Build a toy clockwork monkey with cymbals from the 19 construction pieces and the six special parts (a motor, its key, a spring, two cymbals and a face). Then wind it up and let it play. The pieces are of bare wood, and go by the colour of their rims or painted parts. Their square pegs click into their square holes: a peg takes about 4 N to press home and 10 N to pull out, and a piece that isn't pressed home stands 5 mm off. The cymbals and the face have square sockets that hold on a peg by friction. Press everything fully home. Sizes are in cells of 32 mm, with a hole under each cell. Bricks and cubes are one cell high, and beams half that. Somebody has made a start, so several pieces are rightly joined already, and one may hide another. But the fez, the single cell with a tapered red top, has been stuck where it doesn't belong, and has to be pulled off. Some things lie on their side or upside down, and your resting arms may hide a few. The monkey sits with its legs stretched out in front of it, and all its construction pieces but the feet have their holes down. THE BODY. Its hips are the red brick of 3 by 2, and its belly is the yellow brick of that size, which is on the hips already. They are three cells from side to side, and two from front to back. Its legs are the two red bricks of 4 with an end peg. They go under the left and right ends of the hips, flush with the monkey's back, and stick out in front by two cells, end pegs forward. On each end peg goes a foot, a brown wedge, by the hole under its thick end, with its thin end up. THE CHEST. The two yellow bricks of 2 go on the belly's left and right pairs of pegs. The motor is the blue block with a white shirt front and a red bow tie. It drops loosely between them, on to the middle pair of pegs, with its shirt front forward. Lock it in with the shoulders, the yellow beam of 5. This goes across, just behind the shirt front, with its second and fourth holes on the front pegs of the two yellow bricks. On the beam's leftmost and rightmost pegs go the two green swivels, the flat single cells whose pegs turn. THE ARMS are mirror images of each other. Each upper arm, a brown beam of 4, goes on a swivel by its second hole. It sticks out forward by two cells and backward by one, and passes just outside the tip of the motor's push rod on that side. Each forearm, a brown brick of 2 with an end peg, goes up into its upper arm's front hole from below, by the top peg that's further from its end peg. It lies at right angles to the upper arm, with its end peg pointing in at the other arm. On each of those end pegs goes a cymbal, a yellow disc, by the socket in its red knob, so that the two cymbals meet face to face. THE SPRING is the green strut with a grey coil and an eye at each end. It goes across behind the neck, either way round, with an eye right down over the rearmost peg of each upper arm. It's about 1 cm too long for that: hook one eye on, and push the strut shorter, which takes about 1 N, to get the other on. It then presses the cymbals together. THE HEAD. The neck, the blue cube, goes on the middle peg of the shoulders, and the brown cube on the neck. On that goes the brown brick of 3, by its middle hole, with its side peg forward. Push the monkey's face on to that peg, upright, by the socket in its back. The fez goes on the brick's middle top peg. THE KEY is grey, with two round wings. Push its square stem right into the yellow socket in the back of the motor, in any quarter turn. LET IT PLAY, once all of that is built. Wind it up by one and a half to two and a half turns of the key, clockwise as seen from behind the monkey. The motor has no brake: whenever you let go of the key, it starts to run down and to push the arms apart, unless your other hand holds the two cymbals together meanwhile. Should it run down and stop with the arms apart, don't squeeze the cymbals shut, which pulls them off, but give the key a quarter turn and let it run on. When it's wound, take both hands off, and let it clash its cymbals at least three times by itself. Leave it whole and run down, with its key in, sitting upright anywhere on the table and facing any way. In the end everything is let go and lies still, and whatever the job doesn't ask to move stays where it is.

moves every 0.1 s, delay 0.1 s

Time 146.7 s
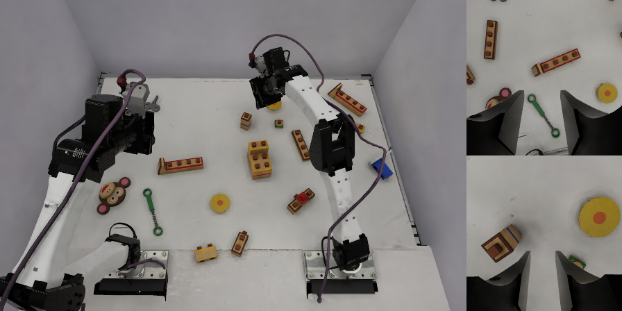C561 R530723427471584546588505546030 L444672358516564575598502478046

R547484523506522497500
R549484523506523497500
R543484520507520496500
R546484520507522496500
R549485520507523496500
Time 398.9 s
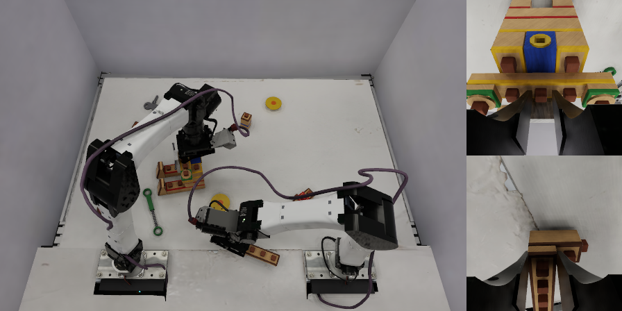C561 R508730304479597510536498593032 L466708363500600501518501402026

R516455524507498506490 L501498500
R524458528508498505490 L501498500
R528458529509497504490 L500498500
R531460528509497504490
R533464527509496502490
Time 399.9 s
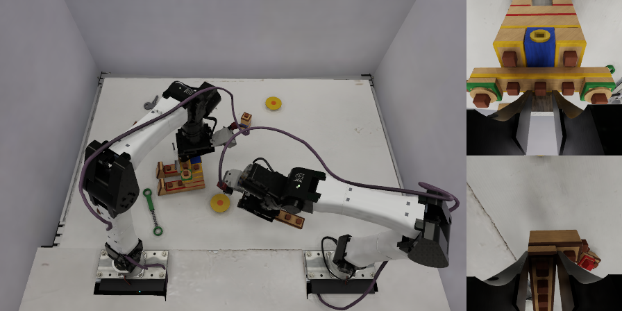C561 R526707325470591527534484593032 L466703363501600503518503402026

R541459534513495500490 L521471487498508501500
R537459532513495500490 L529489479496512503500
R529461528513494501490 L532508473494515505500
R526463528513494501490 L531520474494514505500
R526463528513494501490 L529527477496513504500
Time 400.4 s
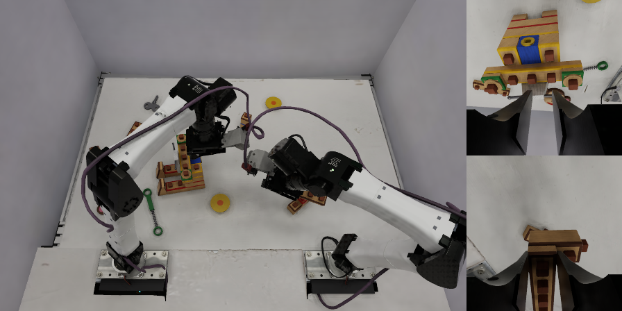C561 R541697338472588539533471590032 L478694357503600505502505400026

R525462528513494501490 L526534478496512504500
R524462530514494501490 L525539481498512502540
R523463530515494501490 L525540484500511500540
R522464530515494501490 L523541486501510499540
R521464533517495500490 L522540488502510498522
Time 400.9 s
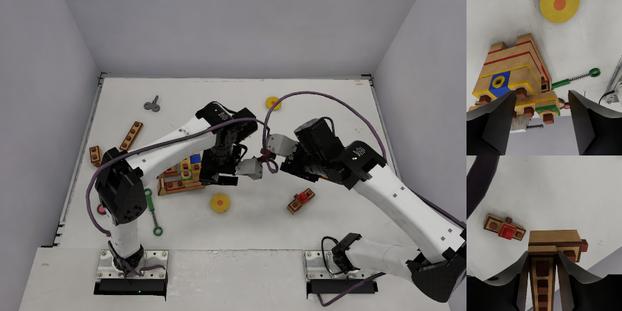C561 R554691349477584548530459586032 L485708346497600499486498401069

R519463537520495500490 L522538489502509497517
R517463540521495500490 L521537489503509496507
R517466543523496498490 L519535491503507496500
R516470545524497496490 L516534493502507496500
R512474540522497496490 L514527498502505496500
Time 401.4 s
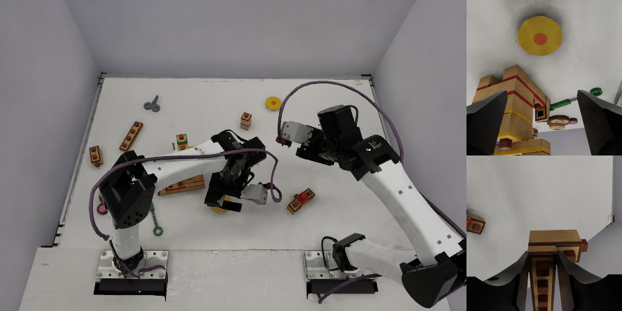C561 R563686361481578560527446579032 L489721340497600499475498403086

R512484540523499493490 L511527502502503497500
R514489543524501490490 L509529503502501497500
R513496544525504487490 L507524503
R512497545526506486490 L505518503
R507499542526507485490 L506511504
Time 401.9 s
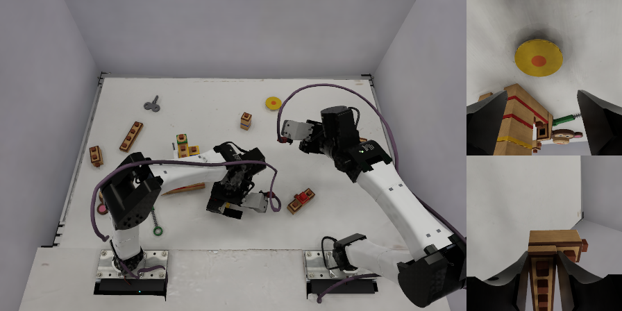C561 R569691374493567574517428567032 L491729339501600502473502404086

R503497536525507486490 L504510502
R499490529523506490490 L502510501
R498485524521506492490 L501510501
R498482520520506495490 L500509500
R498485516518506495490 L500506500
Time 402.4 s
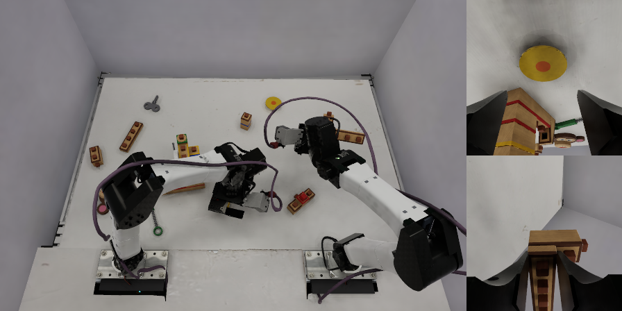C561 R571699382508555583506417555032 L492731340501600502473502404086

R497488512515505496490 L500502500
R497487510513504497490
R497486509512504498490
R497487508512504499490
R497490507511504498490
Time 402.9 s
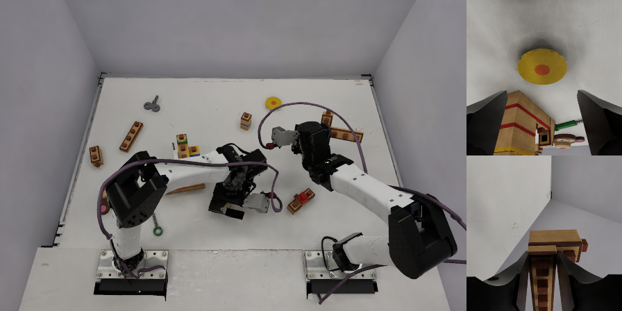C561 R572701384515549586502413549032 L492732340501600501473501404086

R496491506510503499490
R496488505509502500490
R496485505508501502490
R496483504508501502490
R496485504507501502490
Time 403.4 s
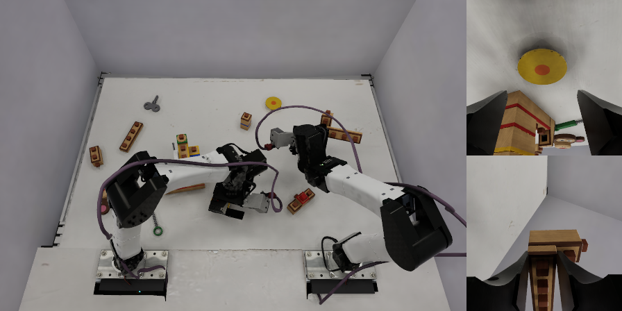C561 R572703385519545587499411546032 L492732340501600501473501404086

R496486503506500502490
R496487503506500503490
R496488502505500503490
R497490502504500502490
R498492501503500502490
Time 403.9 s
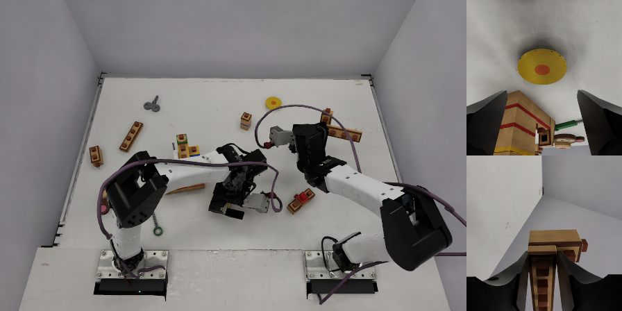C561 R571701386519542589500410543032 L492732340501600501473501404086

R499493501
R500494500
R500495500
R500496500
R500498500
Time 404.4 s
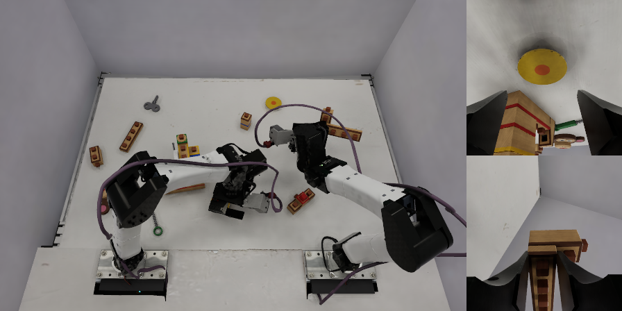C561 R571699386519540590501409541032 L492732340501600501473501404086

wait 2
L505508502501501499500
L510516503501502497500
L509523502501501498500
L506529501
L501527499
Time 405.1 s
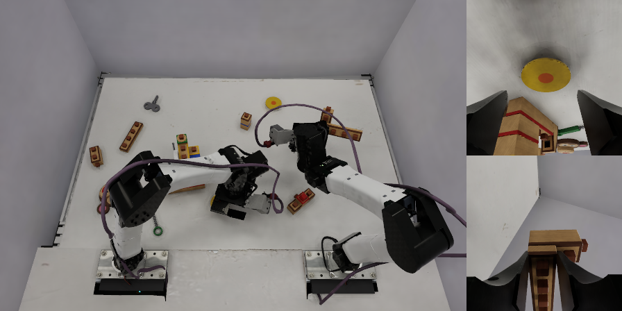C561 R571699386519540590501409541032 L494736340502600502471502404086

L499523499500500500500
L499516499500500500500
L498513499499500501500
L498510499499500501488
L498508498499500501488
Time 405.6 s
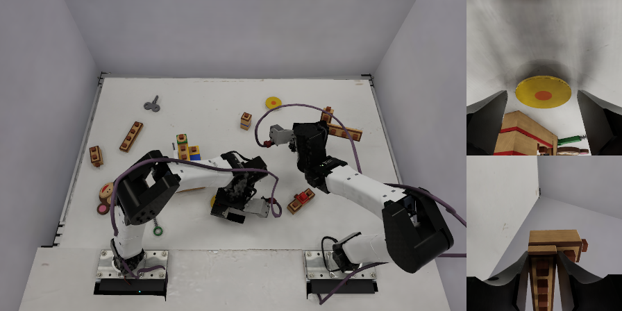C561 R571699386519540590501409541032 L493741340501600501471501404084

L498506498500500500491
L498506499
L498505499
L499504499
L499503499
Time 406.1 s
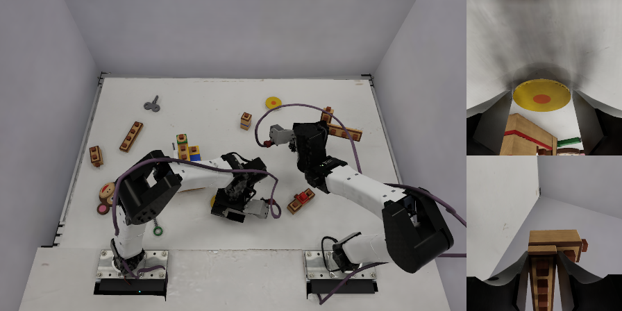C561 R571699386519540590501409541032 L493742339501600501471501404075

L499502499
L500501500500500500488
L500500500500500500488
L501500500500500500491
hold
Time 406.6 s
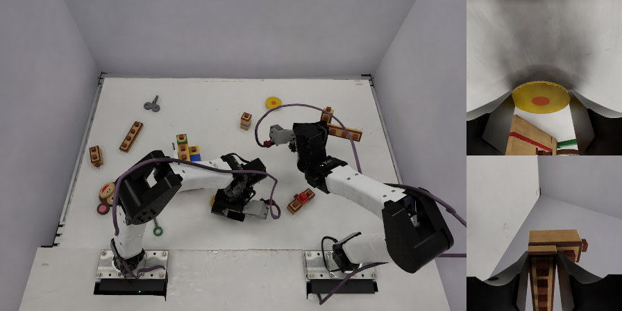C561 R571699386519540590501409541032 L493743339501600501471501404064

hold
hold
L500500500500500500460
L500500500500500500460
L500500500500500500460
hold
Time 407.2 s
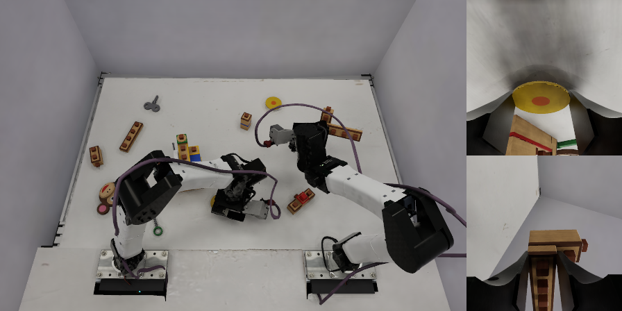C561 R571699386519540590501409541032 L493743339501600501471501404064

hold
L500492500
L500484500
L500472500
L500460500
L502463502
L501470501
L499479500
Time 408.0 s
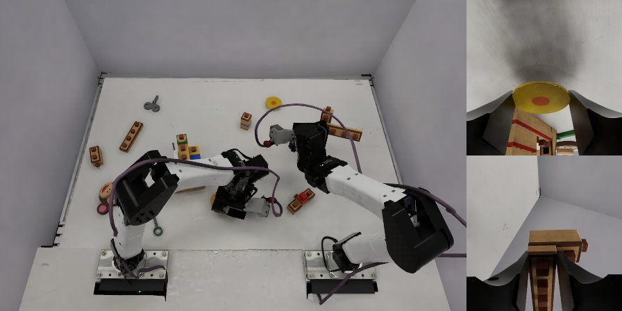C561 R571699386519540590501409541032 L493737339500600501471500404064

L498485499
L500486500
L501486501
L502486502
L503489502
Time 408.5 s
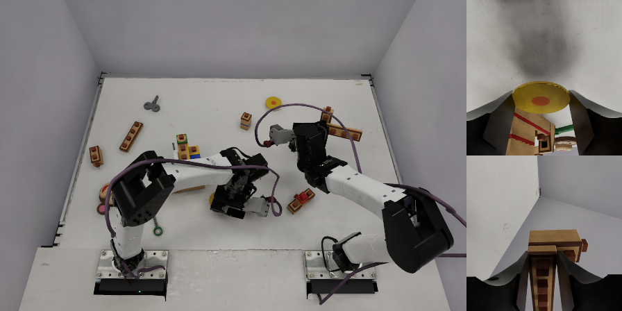C561 R571699386519540590501409541032 L492734339499600500471500404064

L502494501
hold
L499502500
L499502500
L500502500
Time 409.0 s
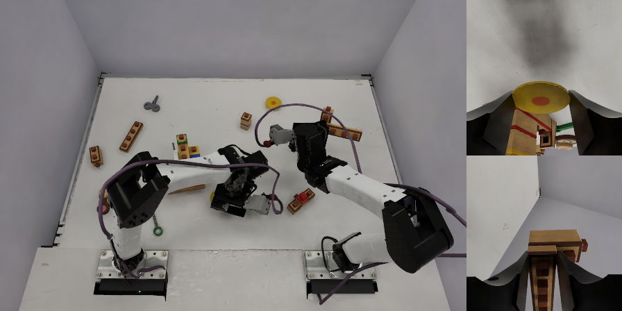C561 R571699386519540590501409541032 L493732339501600501471502404064

L500502500
L500502500
L500502500
L500502500
L500502500
L500502500
L493494500498500499490
L486487500496500499490
R504506497500498497490 L480476499490502495490
R507512494500496495490 L476465496485503492490
R497516486501491489490 L482462494481505487490
R487519478501486485490 L490463491479507485490
R474514474502484482490 L500470487479508483490
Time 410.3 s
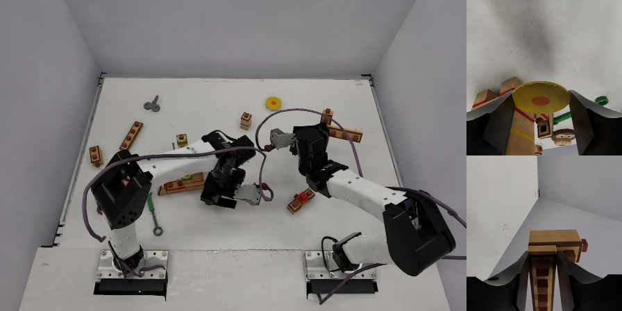C561 R571703383515540590494409541032 L487723341509599488470492405064

R465505473504483482490 L504475485479508483490
R472498478506488485490 L505481485482507485490
R476497477506490485490 L508481487484506485490
R479498474506492484490 L510481489484505484490
R480499473505492485490 L511483490485504484490
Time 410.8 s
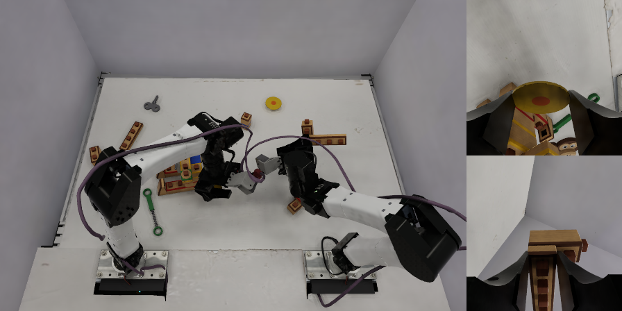C561 R556703374501534594471410533032 L488716339524593470462481410064

R479499471506492484490 L512483492485503483490
R481498470506493484490 L513485491485503483490
R481498470506494484490 L514485492485503484490
R481498468506493484490 L515484494486502483490
R483497467507494484490 L516483495486502482490
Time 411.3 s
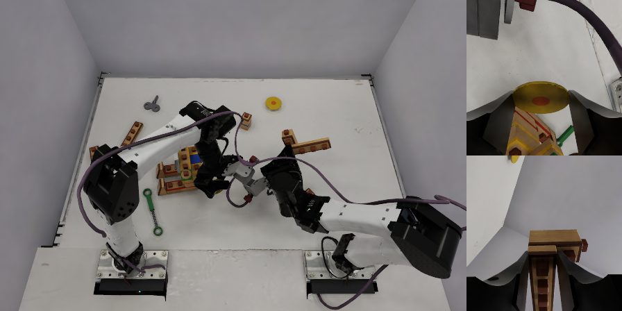C561 R542700363489528595455413520032 L492710339538583460456478413064

R485498467507494484490 L515483494487501481490
R485498466508494483490 L516481496487500480490
R487498465509494483490 L516479497488500480490
R489499467509495483490 L517478498489500480490
R492501469508496484490 L516479499490499481490
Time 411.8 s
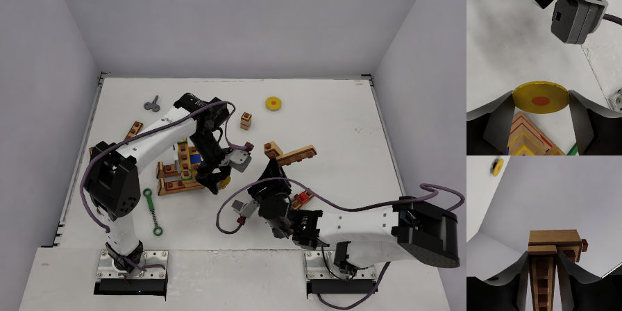C561 R530696350476521595443418504032 L496704340553571453452480415064

R496502474508497484490 L514481498490499482490
R498504478507498485490 L513483499491499484490
R500505482507499486490 L511485500492499486490
R502507486506500487490 L510487500493499488490
R504508489505501488490 L509489499493499489490
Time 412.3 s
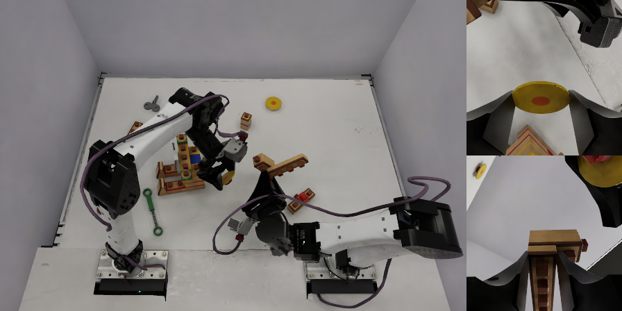C561 R525693341470517594437423494032 L499699341563561451450483415064

R505509491504501488490 L508490500493499490490
R505509491504501489490 L507491500493499491490
R504509491504501488490 L507491501494498491490
R503509491504500488490 L506491500494498492490
R503510492504500488490 L506491500494498492490
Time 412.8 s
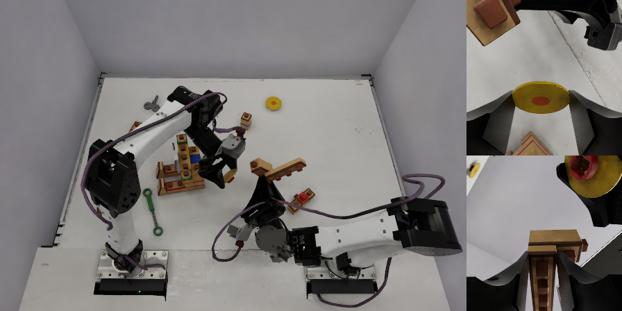C561 R524692337468515594436424490032 L500697341566556450449484415064

R505510495504501488490 L505493500495499493490
R506511497504502489490 L505494500495499493490
R507511499503503490490 L504494500495499494490
R507511499503502491490 L504495499495499495490
R507511499502502492490 L504495499495499495490
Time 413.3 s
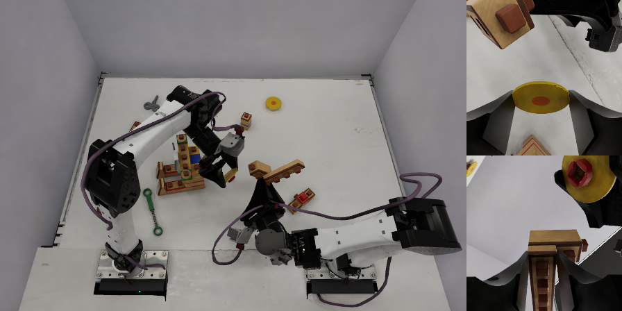C561 R523692336468514594434426489032 L501696341568553450449485415064

R507511499502502492490 L503496500496499496490
R506510499502502492490 L503497500497499497490
R505508500502501494490 L501498500
R503504500501501496490
R502501500
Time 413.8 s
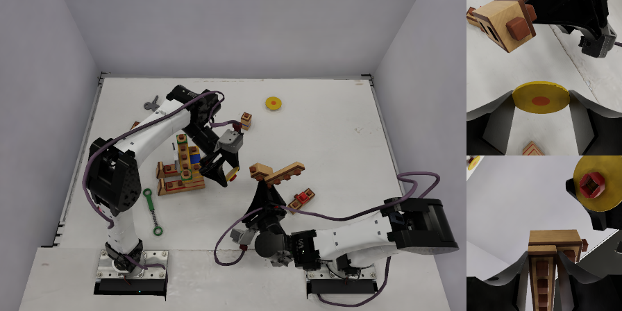C561 R525695336470515594428432488032 L502695341571549449449484415064

hold
hold
hold
R499502505499502503490
R500505510498504505490
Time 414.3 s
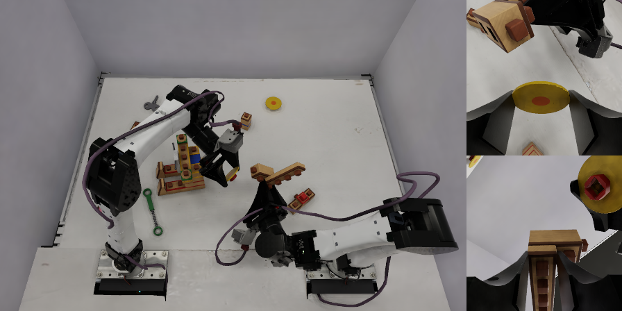C561 R525695336471515595427432488032 L502695341571548448449484415064

R500512520496508509490
R500516528495511514490
R500520534494513519490 L502499501503502501490
R498522536494512523490 L504498503506503502490
R499521534495511525490 L507495509512506503490
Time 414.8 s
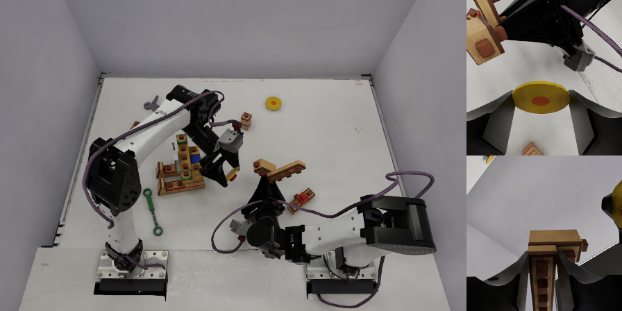C561 R528704345485518597429430502031 L502694342571549449449485415064

R499520533496510525490 L509495514518508504490
R499515527497508524490 L511496516522510506490
R497512524498506522490 L511498517523511507490
R495505516499503518490 L510500519524511508490
R494501510500501514490 L510501521525510508490
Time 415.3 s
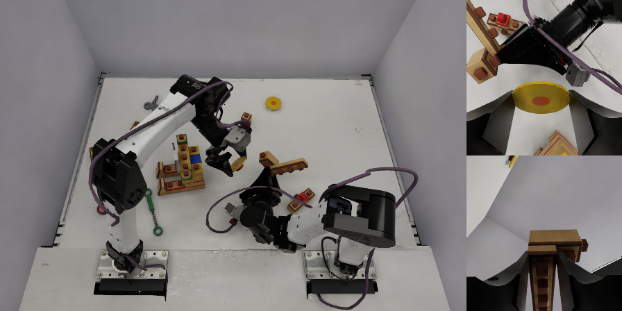C561 R530712354495520598441420513031 L507689348566560455441504419064

R493497506500499511490 L510503521525509509490
R493497505500499510490 L511504522526509508490
R493498505500499508490 L512504524526509508490
R494498505500499508490 L513506526527508507490
R494498505500499507490 L515505528528508507490
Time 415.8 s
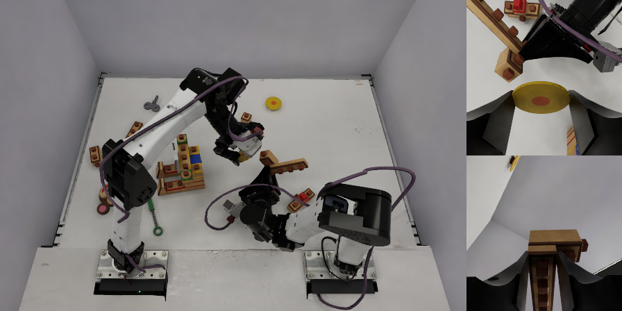C561 R529711355494519598446417513031 L512688355558574466432521430064

R496499503500499505490 L516505528528507506490
R498500502 L514502525523505504490
L515503524521504503490
L515503523520503502490
L514503520518503502490
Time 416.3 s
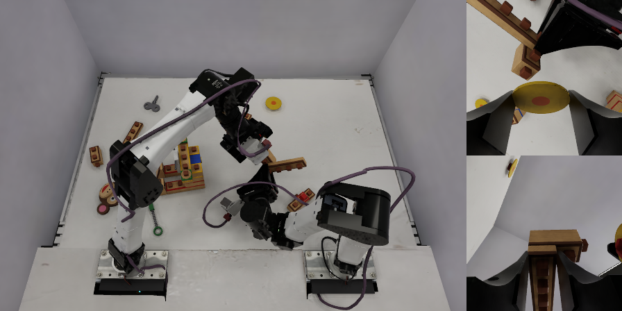C561 R528711356492519598450414512031 L515689360552582477426530439064

L514505515514502501490
L512507512510501501490
L511510510508500501490
L510513507506500501490
L510516505505500502490
